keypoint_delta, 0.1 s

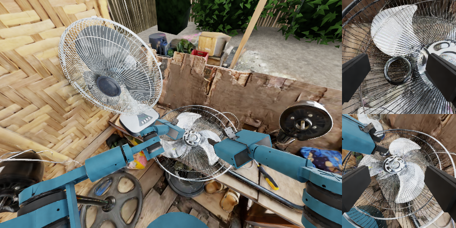R 164 440 240, -32 67 67, 90 0 43, 70. L -2 587 397, 38 74 56, 82 1 -57, 72. Camera 727, -5 76 65, 100 7 0

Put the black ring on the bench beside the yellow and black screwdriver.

R500500500496500498504500502 L502509499499501501499501500
